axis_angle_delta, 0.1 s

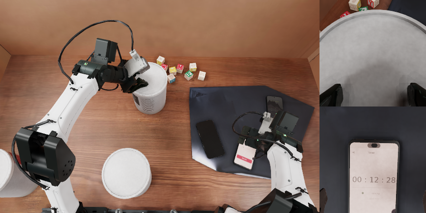R 284 -402 87, 30 -14 -94, -38 -93 2, 94. L 481 39 205, 33 -64 -70, -89 -45 -1, 55. Camera 75 -44 856, 41 2 -91, 3 -100 -1

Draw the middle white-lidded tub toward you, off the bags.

right position: -0.9 0.5 -0.2; rotation: 0.50 0.87 0.02 0.6; gripper: 9.4
left position: -0.1 0.2 -1.2; rotation: 0.59 0.81 0.00 2.0; gripper: 5.5
